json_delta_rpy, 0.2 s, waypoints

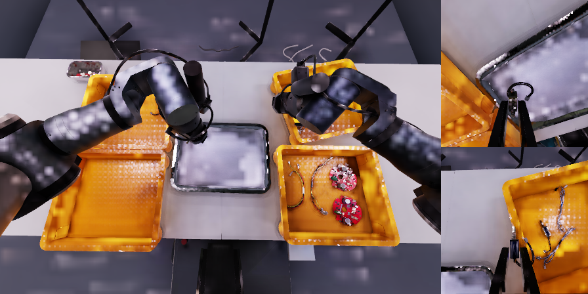R 460 -219 97, 50 -2 -87, -3 -100 0, 15. L 342 106 83, 0 1 -100, -51 -86 -1, 13. Camera 147 3 602, 29 1 -96, 2 -100 0

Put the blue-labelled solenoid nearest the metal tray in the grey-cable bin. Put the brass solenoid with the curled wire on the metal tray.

{"right": {"position": {"x": 41.2, "y": -51.9, "z": -8.7}, "rotation": {"roll": 0.0, "pitch": -0.3, "yaw": 0.5}, "grip": 0.00}, "left": {"position": {"x": -20.1, "y": -60.3, "z": -10.0}, "rotation": {"roll": 0.0, "pitch": 0.0, "yaw": 2.5}, "grip": 0.00}}
